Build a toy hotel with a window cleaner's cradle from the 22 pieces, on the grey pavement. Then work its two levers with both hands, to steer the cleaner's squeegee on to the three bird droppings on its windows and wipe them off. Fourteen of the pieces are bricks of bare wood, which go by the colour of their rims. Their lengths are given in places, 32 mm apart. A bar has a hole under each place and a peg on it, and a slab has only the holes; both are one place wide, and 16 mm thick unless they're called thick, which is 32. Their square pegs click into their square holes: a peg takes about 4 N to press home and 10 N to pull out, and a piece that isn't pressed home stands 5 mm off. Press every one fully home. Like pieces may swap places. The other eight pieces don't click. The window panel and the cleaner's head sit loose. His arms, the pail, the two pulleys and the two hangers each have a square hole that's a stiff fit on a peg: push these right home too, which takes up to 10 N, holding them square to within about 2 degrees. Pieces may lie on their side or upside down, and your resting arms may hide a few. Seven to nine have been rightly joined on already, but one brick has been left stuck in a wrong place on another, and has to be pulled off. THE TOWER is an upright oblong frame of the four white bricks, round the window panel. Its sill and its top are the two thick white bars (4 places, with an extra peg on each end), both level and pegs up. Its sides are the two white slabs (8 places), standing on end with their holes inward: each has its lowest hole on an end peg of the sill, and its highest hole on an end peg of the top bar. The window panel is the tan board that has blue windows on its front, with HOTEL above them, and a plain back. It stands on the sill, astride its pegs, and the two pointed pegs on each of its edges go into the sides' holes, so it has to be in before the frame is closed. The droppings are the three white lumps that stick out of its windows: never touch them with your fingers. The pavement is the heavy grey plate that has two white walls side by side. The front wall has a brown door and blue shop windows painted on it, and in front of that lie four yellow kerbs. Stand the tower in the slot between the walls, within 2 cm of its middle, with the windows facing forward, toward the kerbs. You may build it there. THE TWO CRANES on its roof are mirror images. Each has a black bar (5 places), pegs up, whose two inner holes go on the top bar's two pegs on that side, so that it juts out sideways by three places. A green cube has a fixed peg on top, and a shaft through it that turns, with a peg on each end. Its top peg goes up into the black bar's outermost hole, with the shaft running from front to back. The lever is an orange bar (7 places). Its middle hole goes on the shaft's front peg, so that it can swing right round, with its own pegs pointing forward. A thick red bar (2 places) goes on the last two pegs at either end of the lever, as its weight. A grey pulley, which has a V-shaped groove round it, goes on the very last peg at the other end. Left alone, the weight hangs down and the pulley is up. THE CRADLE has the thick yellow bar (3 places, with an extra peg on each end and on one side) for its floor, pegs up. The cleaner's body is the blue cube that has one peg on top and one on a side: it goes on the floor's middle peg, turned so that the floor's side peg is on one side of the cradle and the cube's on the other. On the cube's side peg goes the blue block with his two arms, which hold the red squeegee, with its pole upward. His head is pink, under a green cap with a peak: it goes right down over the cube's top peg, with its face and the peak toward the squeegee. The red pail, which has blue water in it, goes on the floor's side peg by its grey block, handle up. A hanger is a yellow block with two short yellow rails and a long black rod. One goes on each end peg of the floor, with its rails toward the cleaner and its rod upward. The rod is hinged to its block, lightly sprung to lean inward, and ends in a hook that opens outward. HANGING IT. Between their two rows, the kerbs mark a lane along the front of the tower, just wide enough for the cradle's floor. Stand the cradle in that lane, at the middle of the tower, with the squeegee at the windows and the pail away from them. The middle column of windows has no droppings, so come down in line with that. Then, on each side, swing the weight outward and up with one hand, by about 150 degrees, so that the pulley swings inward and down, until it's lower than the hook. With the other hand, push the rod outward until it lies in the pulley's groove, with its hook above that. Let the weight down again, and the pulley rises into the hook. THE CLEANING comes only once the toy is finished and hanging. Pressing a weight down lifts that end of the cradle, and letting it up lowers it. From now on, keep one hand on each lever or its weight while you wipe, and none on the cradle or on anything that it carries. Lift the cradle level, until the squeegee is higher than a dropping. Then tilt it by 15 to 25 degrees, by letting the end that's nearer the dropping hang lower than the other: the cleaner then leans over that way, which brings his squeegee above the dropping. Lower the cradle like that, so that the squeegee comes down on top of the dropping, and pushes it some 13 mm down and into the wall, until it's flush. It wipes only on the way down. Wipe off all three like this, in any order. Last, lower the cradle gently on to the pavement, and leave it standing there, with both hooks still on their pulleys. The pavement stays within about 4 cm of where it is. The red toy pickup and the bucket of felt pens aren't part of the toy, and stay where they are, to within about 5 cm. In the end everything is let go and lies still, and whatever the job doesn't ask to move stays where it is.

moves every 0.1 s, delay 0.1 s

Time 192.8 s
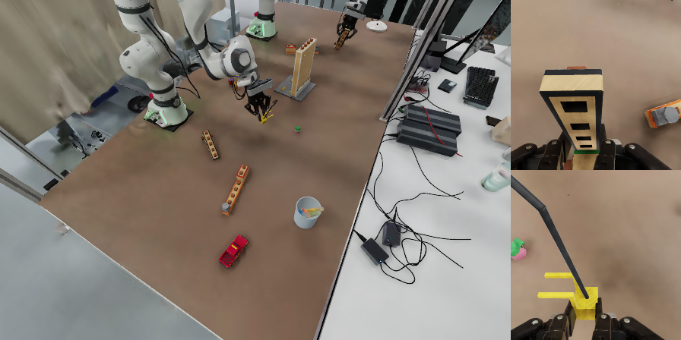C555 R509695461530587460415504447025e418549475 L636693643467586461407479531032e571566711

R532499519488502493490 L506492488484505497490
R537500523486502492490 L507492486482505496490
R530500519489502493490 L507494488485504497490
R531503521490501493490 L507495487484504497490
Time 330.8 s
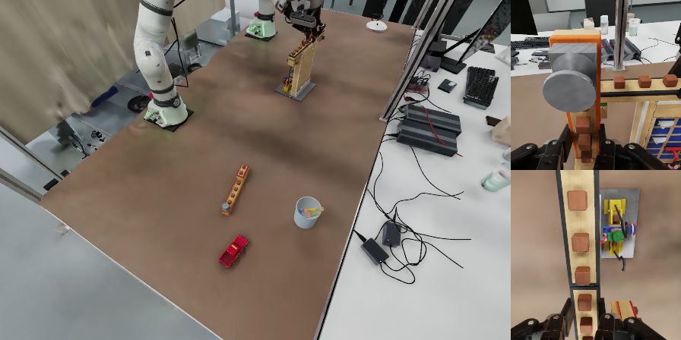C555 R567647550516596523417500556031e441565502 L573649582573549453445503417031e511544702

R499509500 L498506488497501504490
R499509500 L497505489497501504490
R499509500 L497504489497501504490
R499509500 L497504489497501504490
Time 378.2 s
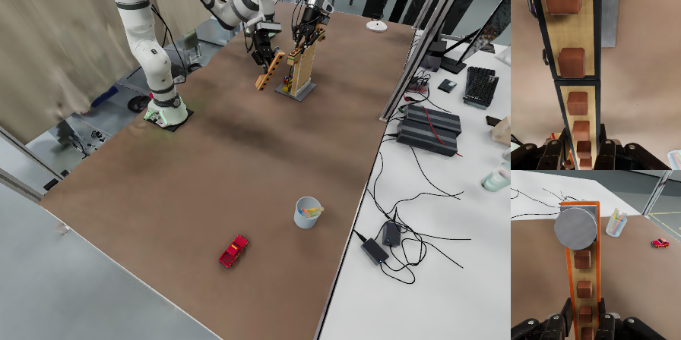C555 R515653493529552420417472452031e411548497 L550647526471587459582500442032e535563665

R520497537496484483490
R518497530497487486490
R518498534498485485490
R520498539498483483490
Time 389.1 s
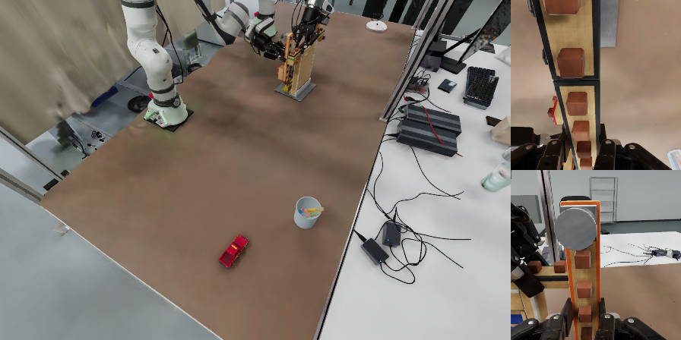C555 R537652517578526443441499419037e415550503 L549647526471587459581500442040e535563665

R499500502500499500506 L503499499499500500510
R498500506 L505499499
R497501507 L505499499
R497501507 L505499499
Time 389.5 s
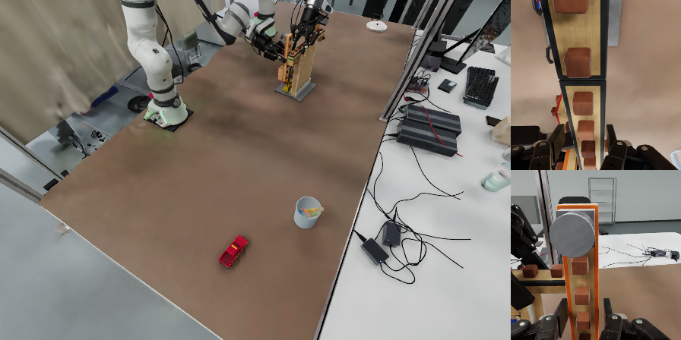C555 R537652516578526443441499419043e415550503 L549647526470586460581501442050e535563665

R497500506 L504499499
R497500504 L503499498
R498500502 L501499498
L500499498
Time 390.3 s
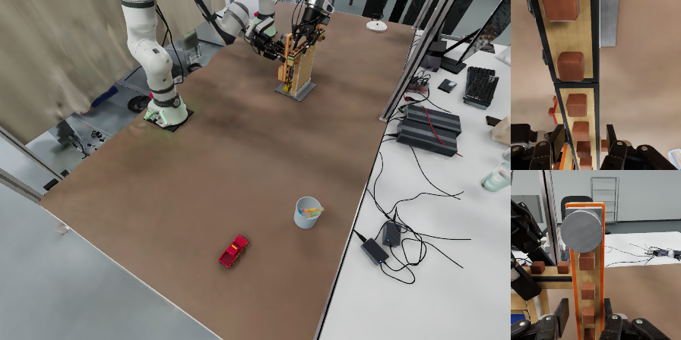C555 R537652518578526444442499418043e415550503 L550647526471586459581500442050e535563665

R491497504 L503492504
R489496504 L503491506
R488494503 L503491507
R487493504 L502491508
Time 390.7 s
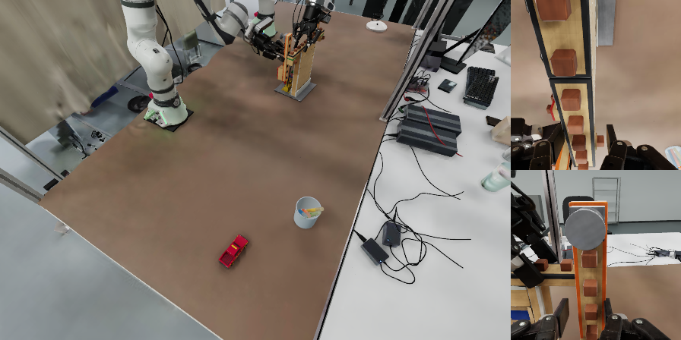C555 R536652520579526445443498418043e415550503 L551644526471586457582499442050e535562666

R485493505 L501491509
R484492506 L501491510
R484492506 L501492511
R486492501501503500500 L500494510
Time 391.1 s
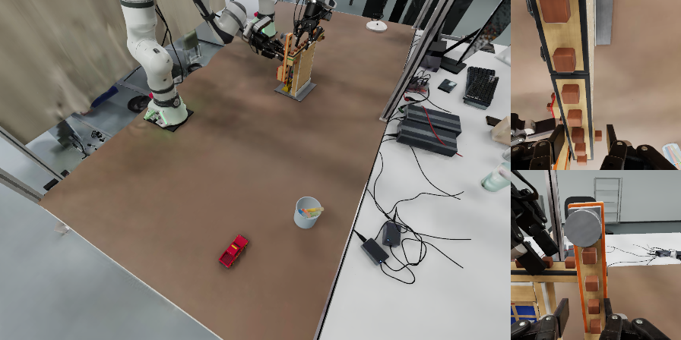C555 R534652522580526445444498417043e414550503 L552642526472586457582498443050e535562667

R488494497501504500500 L499497509
R490494494500504500500 L497500509
R491495493500503500500 L497501508
R492495494500503500500 L497502508
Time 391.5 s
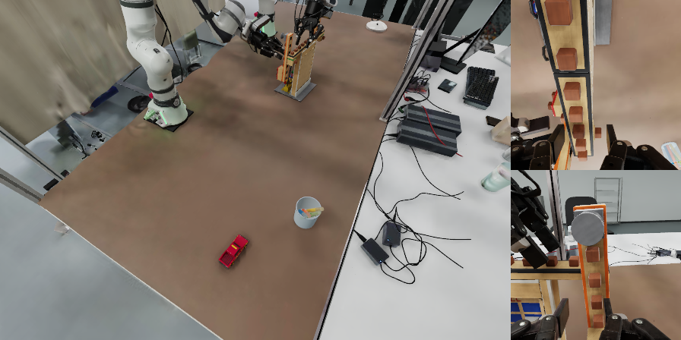C555 R533651523580526445444499417043e413550503 L552640527471586457582499442050e535561667

R492495494500503501500 L498501507
R493495495 L499500506
R495496497 L499500504
R497498498 L499500503
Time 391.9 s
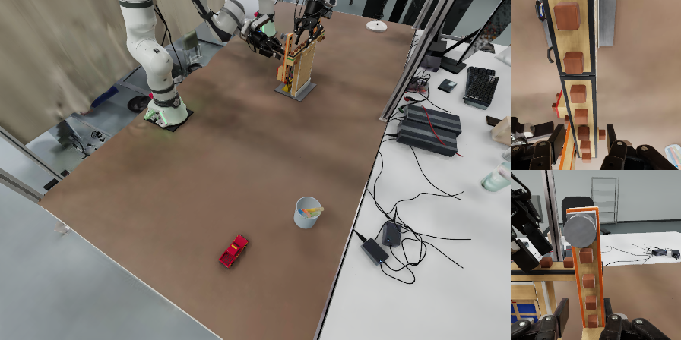C555 R531650522578526444442499419043e413549503 L552641528470586459581500442050e535561668

hold
hold
hold
hold
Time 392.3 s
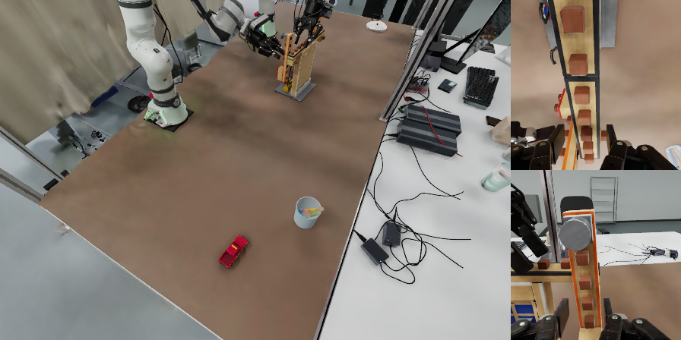C555 R531650521578527443442498419043e412549502 L552641529470586459581500442050e535560668

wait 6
R492498508 L504490504
R483495515 L508480508
R482496520493497504500 L510477515499501495500
R484498521486494508500 L509479520499503490500
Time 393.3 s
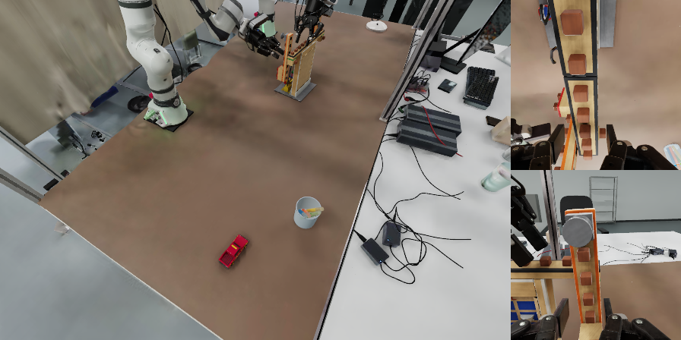C555 R528650525578527443442496419043e411549503 L553637530471586458582499442050e534559670

R491502515482493510500 L507488525498506483500
R497506510479492512500 L507496528498507477500
R502510507478492513500 L507501529496508473500
R505512508477492513500 L506502529496508472500
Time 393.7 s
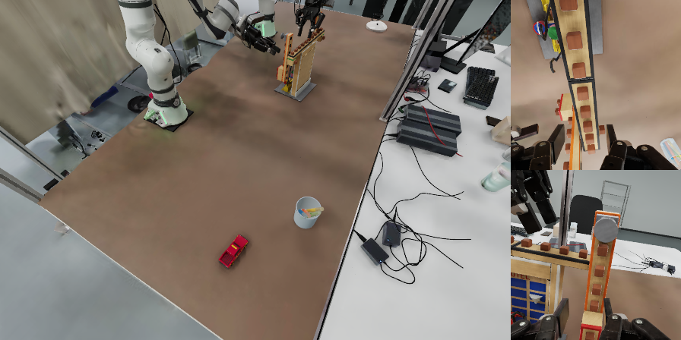C555 R525650529579525444449477417043e411549504 L555633535481588457577487438050e531555676

R507512510477491512500 L506502530496509472500
R509511513476491512500 L507501531496509472500
R511510516476490511500 L509500531497509471500
R513509517476490511500 L509499531497509472500
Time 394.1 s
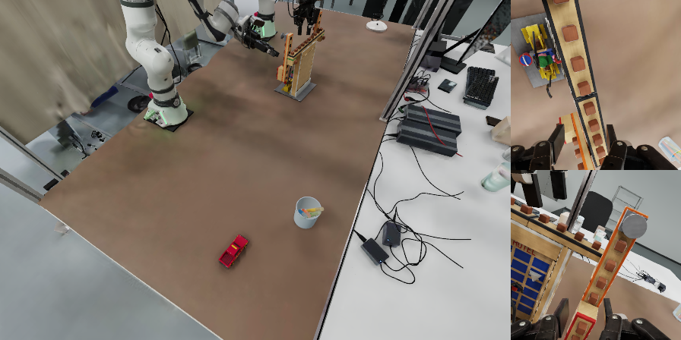C555 R524653530580524444460451422043e412550507 L556634542500589454565465432050e525550684

R514509517476489511500 L508498531497508472500
R514510516476489511500 L506497531497508473500
R514510516476490511500 L505496531498508474500
R513510516475490511500 L504495530498508475500
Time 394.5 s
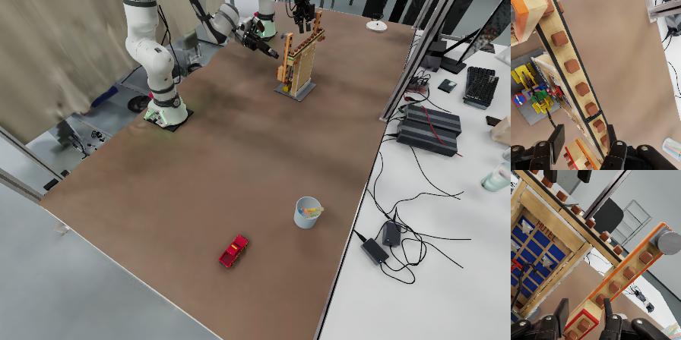C555 R525656533581522446475430434043e415552510 L559635550521585452544448426050e521546692

R513510517475490510480 L505494530499508476500
R513510517475490510480 L505494529499508476500
R513510517476490510484 L505494529500508476500
R513510517476490510494 L506494529500508476500
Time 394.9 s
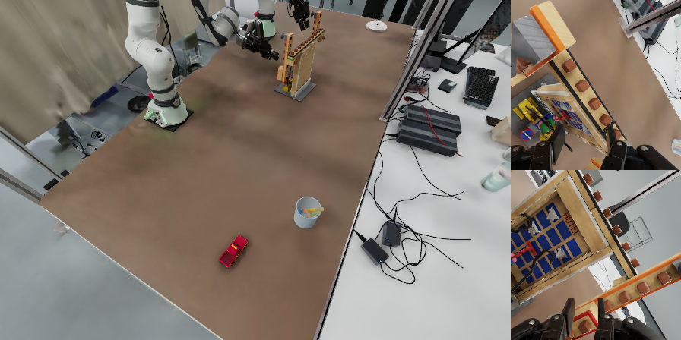C555 R527660536583519448492411455023e418555514 L560635560539578451518441421050e517544700

R513510517475490510500 L506496528501508476500
R513510517475490510500 L506498527501509477500
R512510518475490510500 L505505523503509477500
R512511518475490510500 L505512520504508477500
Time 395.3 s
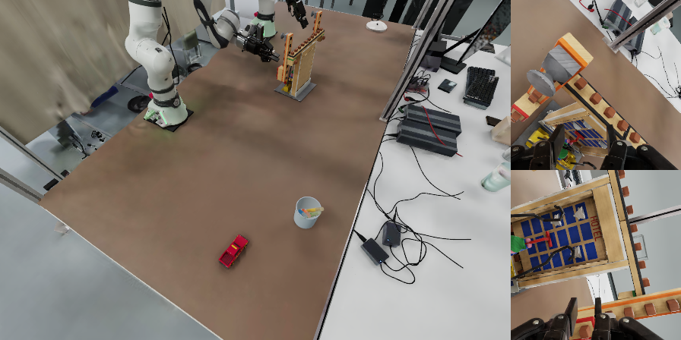C555 R528662539585517450505403475024e419557516 L561636568550570449497443418050e515543705

R512510518475490509500 L505518517505508477500
R513511517475491509500 L504521514506508477500
R513511517475491509500 L504523512507509478500
R513511517475491509500 L505524509508509478500
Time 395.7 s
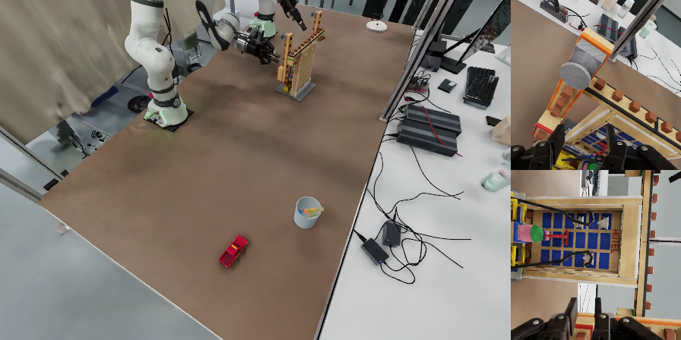C555 R529666542587515453519402504024e421560520 L562645576561561449473456414050e513543705

R513511517475491509500 L505526508508510479500
R513511517475491509500 L505528507509511480500
R513511517475491509500 L504530507510511481500
R513511517475491508500e513514510 L504531506511511482500
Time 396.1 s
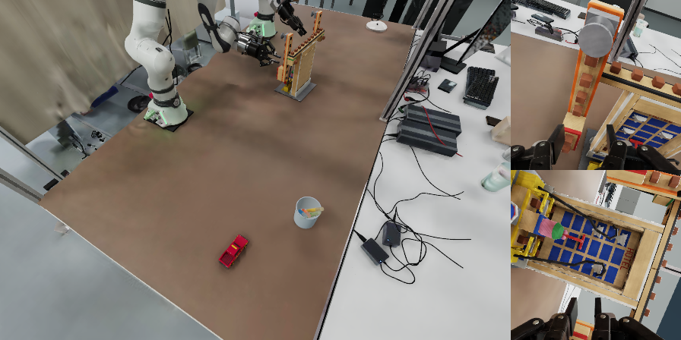C555 R530669546588513455529409530024e423563523 L564654582568554450455476414050e514544703

R513511517475491508500e513515510 L503530505511511483500
R513512517476491508500 L502529504511512484500
R513513516476492508500 L501518498507509489500
R513513515476492508500 L500508493503506493500
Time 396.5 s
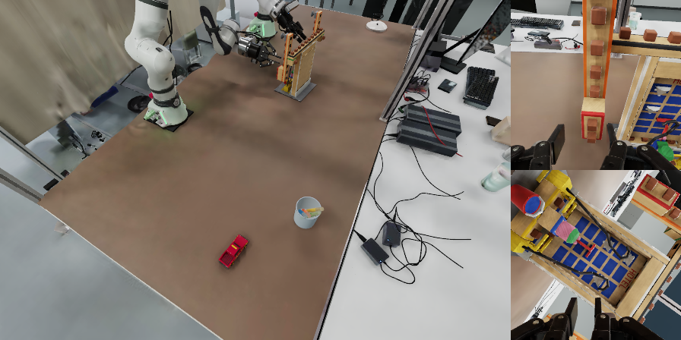C555 R531671549590511458534422552024e425565525 L565663587570551450446493416050e515544699

R513513516475492508500 L499498488500504496500
R512513517475492508500 L499494486499503497500
R512513518475492508500 L498493486498502498500
R511513518475491507500 L498493486498502498500
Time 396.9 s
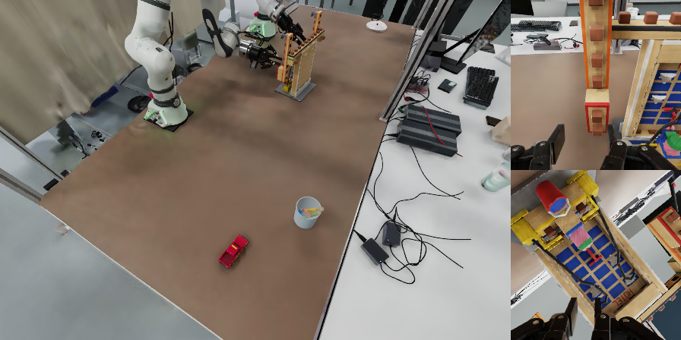C555 R532674551591510460538442572024e427568527 L565666588571550450444498417050e516545697

R511513518475491507500 L498494487498502498500
R511513517475491507500 L499496489
R512512517475492507500 L499500492
R512512517475492506500 L499502495
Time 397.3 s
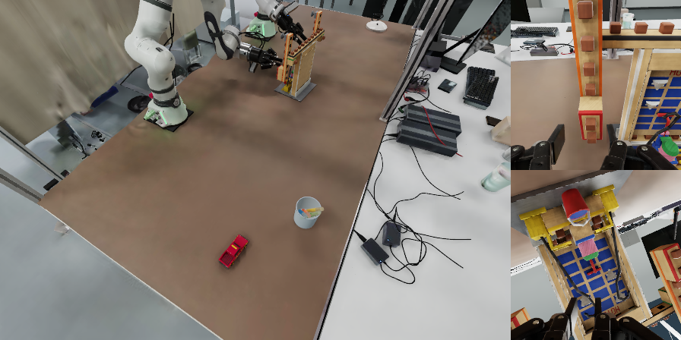C555 R533678554593509464537467587024e428571530 L565664586571548448442498419050e516545697

R515512516475492506500 L499503498
R518513515475492506500 L500502500
R521511511482493504500
R522508507490495502500
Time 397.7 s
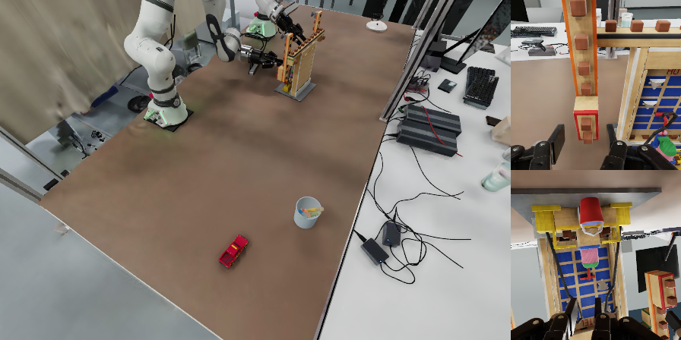C555 R535680557594507466534496594024e429574532 L564664585571548448442498419050e517545696

R521507506495496500500
R519506505498496500500
R518507505500496500500
R518508505500496501500
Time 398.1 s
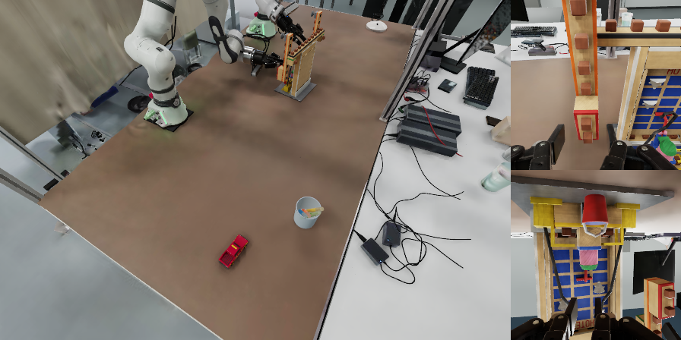C555 R539680557594505467533501594024e431576533 L564664585571548448442498419050e517545696

R518508504501496501500
R516508504501496501500
R513508504501496501500
R511508505501496501500
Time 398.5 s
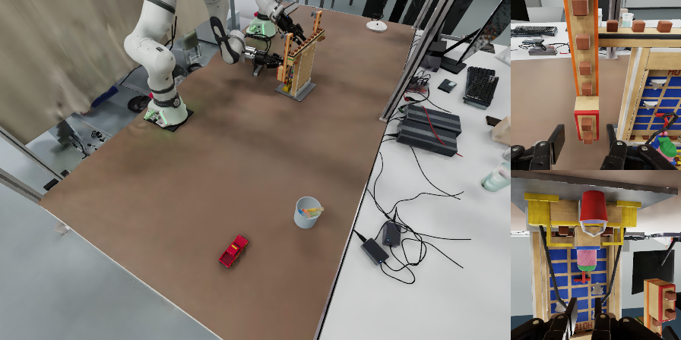C555 R541680556594505467533501594024e431576533 L565664585571548448442497418050e517545696

R510508505502496501500
R510508505502496501500
R510508505502497501500
R509507503502498501500
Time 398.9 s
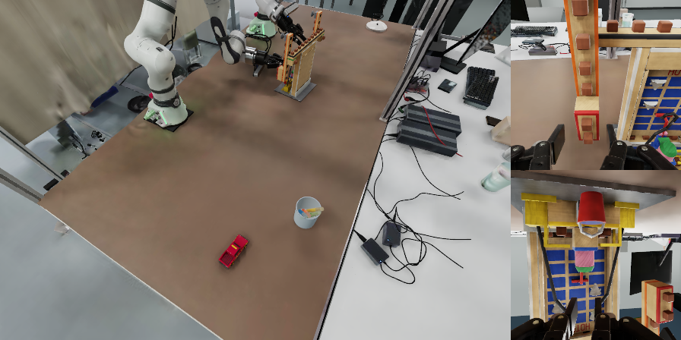C555 R542681557595505468532502595024e431577533 L565664585571548448442497418050e517545696

R506505502
R503503501
hold
hold
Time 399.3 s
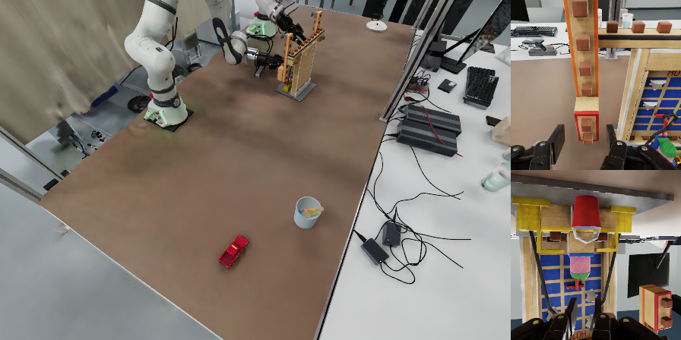C555 R544682558595506470530502595024e433578533 L565664585571548448442497419050e517545696

R498500501
R498500501
R498499501
R498499501
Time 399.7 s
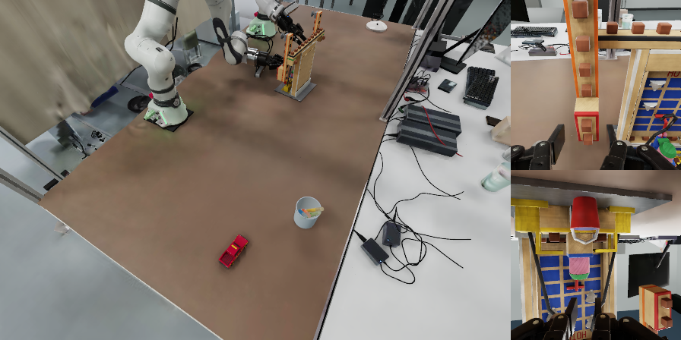C555 R544682558595506470530501595024e433578533 L565664585571548448442497419050e517545696

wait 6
L505505495
L510510491
L516514486
L520519482
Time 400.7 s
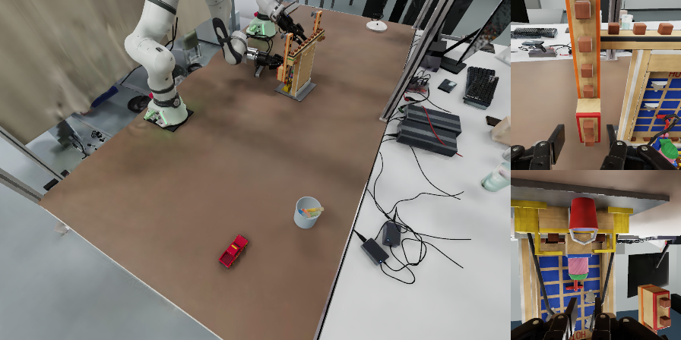C555 R544683558595506470530500595024e433578533 L566664585571547447441498419050e518545695

L522521478
R499499498 L523522477
R499499498 L518518480500499501487
R499499498 L513514484500499501487
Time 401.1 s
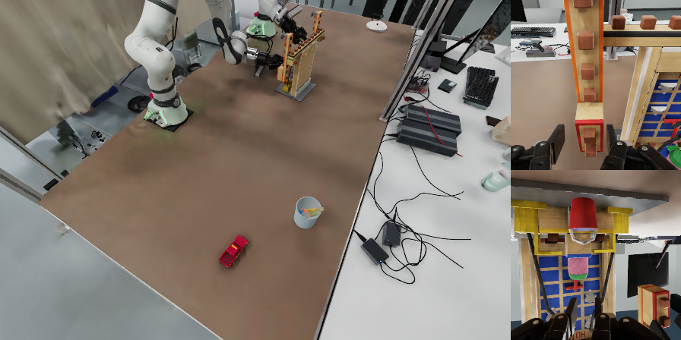C555 R544683558595506470530500595024e433578533 L570667582570547447441498419048e520546691

R499499498 L508510488500499500491
R499499498 L506507490
R500499498 L505506491
L505505491
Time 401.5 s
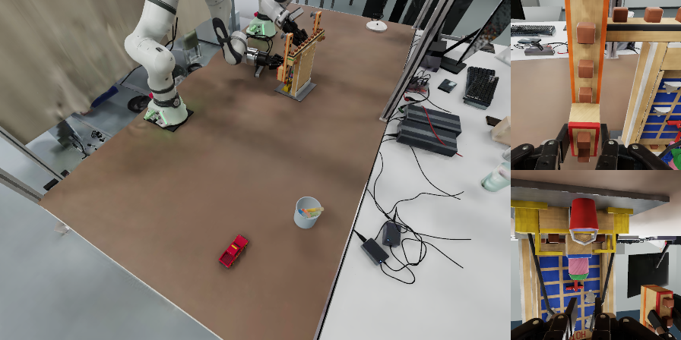C555 R543683558595506470530501595024e433578533 L572669580571548448441498419037e523548688

L504505493
L503505495
L501503497
hold
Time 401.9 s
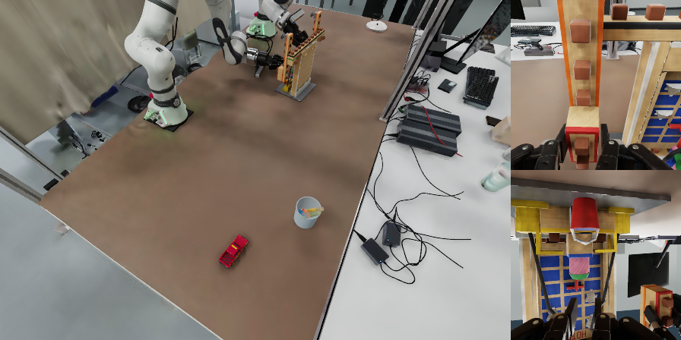C555 R544683558595506470530501595024e433578533 L574671579571548448442498419037e524548686

L501499502502500497500
L503498506505500493500
L506498511511500487500
L507499515516500483500
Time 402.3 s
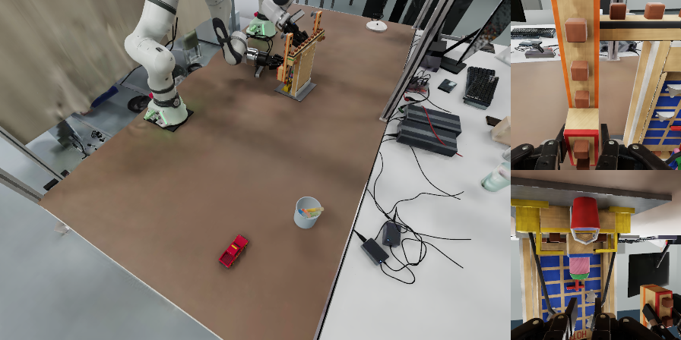C555 R544683558595506470530501595024e433578533 L575670578573545449442502419037e524549685

L508499520519500480500
L507498523521500479500
L506496524522500479500
L506495525522500479500
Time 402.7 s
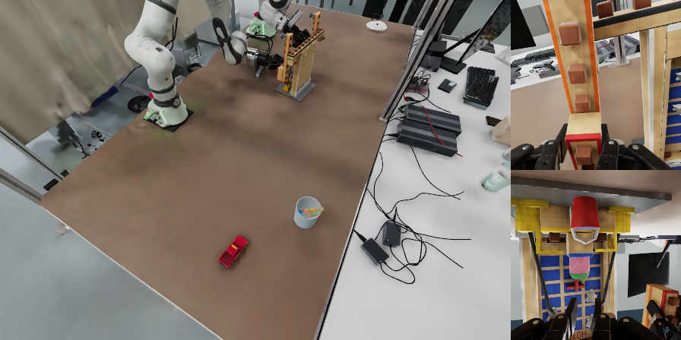C555 R544682558595506470530501595024e433578533 L578670581580538454443523421037e524550683

L507493524522500479500
L507492525523500480500
L507491525524500481500
L506489524525499481500
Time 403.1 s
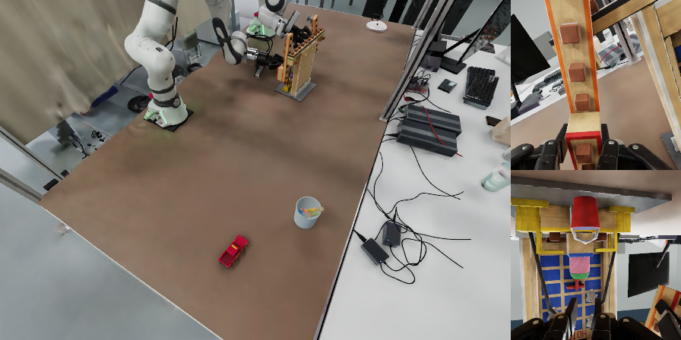C555 R544682558595506470530501595024e433578533 L580668585586529459449548429037e524551681

L506487524525499482500
L505486523526498482500
L505486523526498483500
L504485522526498483500
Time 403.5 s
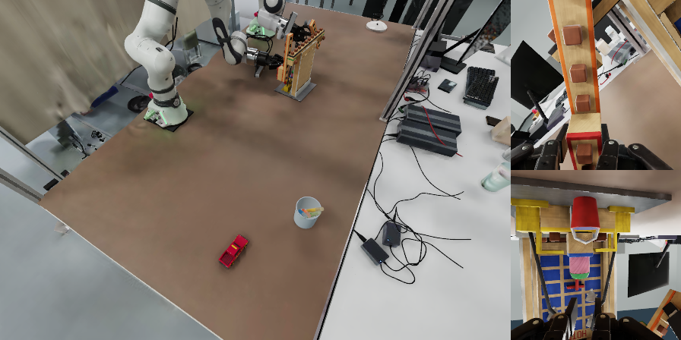C555 R543682558595506470530501595024e433578533 L583664588591521464461573444037e523551681

L503484521526498483500
L503484521526497483500
L502483520527497483500
L502482519527497483500
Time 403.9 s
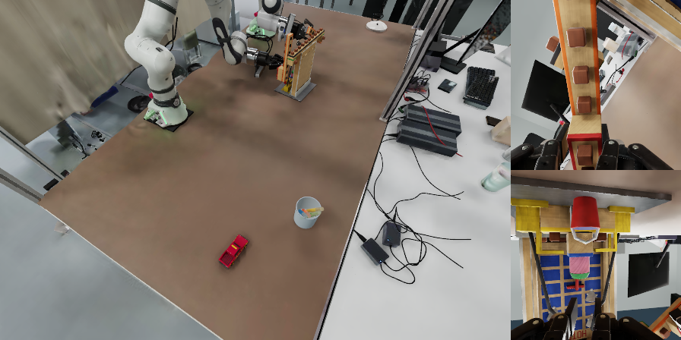C555 R544682558595506470530501595024e433578533 L585659591594513468474589462037e522551680

L501482518527497483500
L500481517526497482500
L499481516526498482500
L499481515526498483500
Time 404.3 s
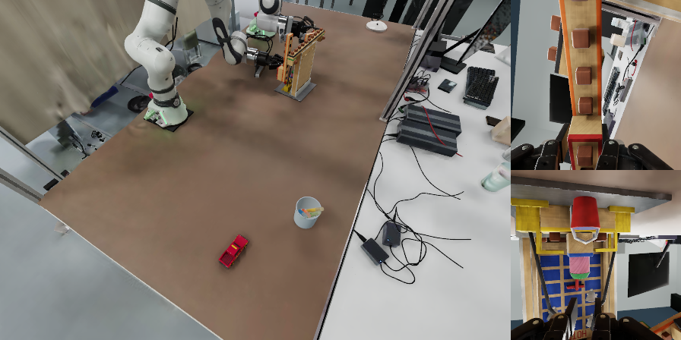C555 R544682558595506470530501595024e433578533 L586654592595505470488597480037e522551680

L498481513527501483500
L498480512527503482500
L498478510527506482500
L497476510527507482500
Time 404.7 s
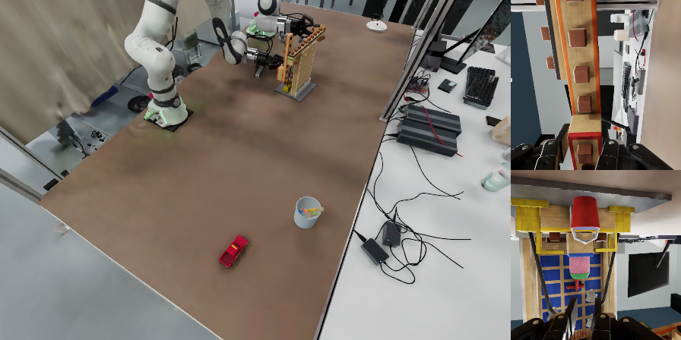C555 R544682558595506470530501595024e433578533 L585650592594496467505600505037e521551680

L497474509528507483500
L497472509528507483500
R508500504 L497472509528507484500
R516500508 L496474508529506485500
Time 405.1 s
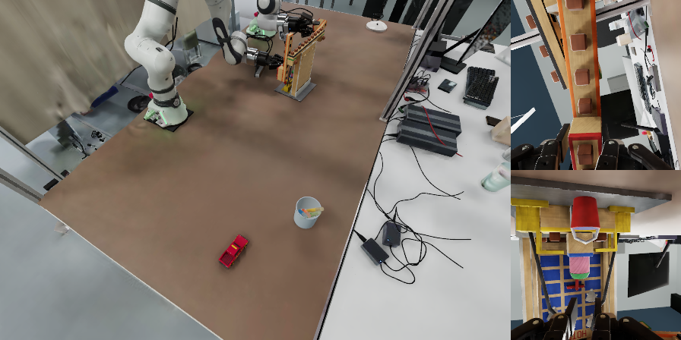C555 R544682558595506470530501595024e433578533 L584645591590491458522594526037e520549684

R525501511 L496476507529504484500
R531503512 L496478507527501484500
R528507510 L497484509521500488500
R527510506 L497486507521499488500
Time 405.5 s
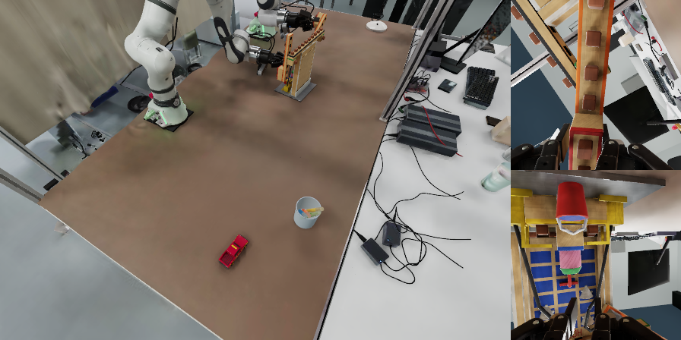C555 R548680559595506470530498595024e433578533 L583639589587489453534584543037e518547688

R526513503497500501500 L495487504523499486500
R522513503497499501500 L496489505519499489500
R522512502497499501500 L495489504518499488500
R521511503497499502500 L494489503518498488500
